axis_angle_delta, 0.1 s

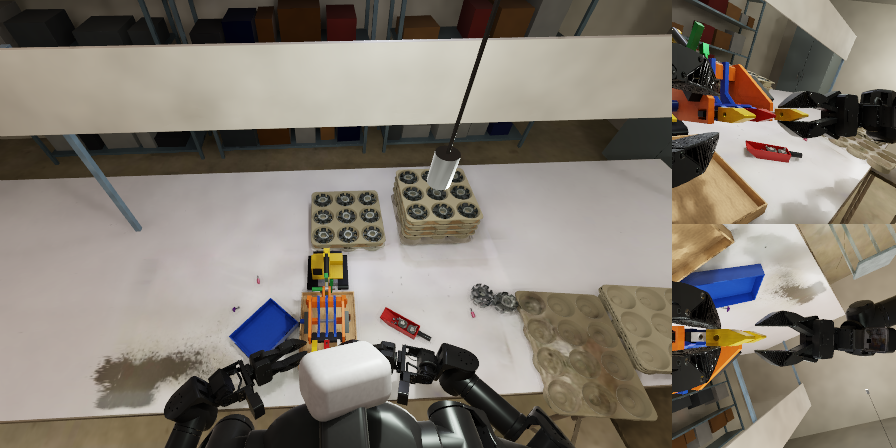R 292 -18 233, 26 96 -9, 38 -1 92, 17. L 301 100 231, 43 -88 -20, -40 1 -92, 37. Camera -57 16 1258, 64 -3 -77, -5 -100 0

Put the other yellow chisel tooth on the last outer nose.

right position: 0.4 0.1 -0.2; rotation: 0.70 0.64 0.32 0.1; gripper: 0.0
left position: 0.0 0.0 0.0; rotation: 0.77 0.30 0.57 0.1; gripper: 3.7
